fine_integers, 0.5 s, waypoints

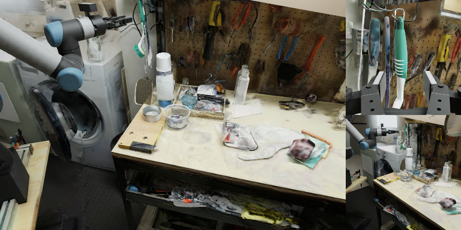R 589 195 411, 93 36 0, 36 -93 12, 42. Camera 391 -807 668, 30 75 -59, 93 -37 0
58875,19507,41068,-20409,-5093,-20954,4185

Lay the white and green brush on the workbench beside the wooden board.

66089,22743,41572,-20416,-5096,-20941,4197
